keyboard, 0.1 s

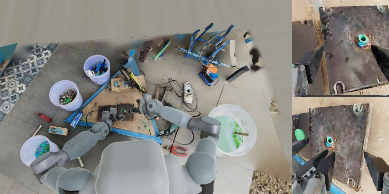R -126 1380 434, -55 82 14, 83 54 11, 45. L -211 1388 434, 28 75 60, 96 -21 -19, 69. Camera 1443, -2 93 37, 100 2 0

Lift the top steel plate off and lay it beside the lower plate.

R> d4 f3 w1 q1 x4 L> d4 f3 q1 x3
